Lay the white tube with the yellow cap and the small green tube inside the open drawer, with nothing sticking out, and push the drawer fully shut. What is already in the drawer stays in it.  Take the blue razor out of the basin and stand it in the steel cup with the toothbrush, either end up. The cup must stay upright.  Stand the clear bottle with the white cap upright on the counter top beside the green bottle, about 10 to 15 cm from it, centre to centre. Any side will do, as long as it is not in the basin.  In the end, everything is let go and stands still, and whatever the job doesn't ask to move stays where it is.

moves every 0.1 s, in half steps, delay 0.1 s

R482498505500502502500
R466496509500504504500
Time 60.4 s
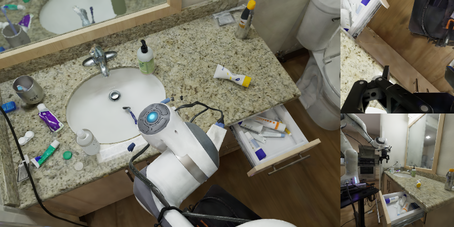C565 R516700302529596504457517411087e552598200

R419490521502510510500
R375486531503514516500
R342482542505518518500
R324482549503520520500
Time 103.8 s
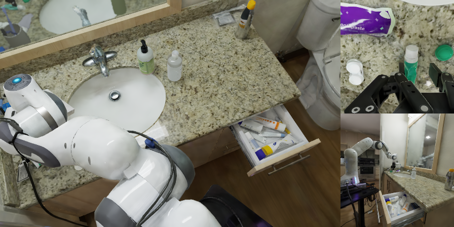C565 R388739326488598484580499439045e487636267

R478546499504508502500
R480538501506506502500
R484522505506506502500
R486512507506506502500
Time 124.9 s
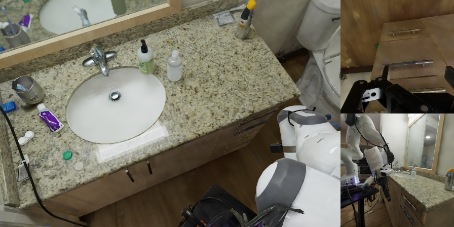C565 R610755332491594533403500475088e559611255

hold
hold
hold
hold
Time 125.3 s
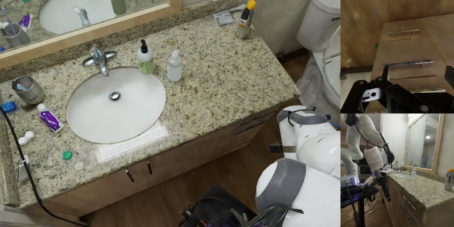C565 R609755332491594533403500475087e559611255

hold
hold
hold
hold
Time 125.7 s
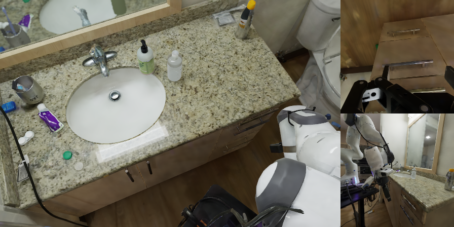C565 R609755332491594533403500475087e559611255

done
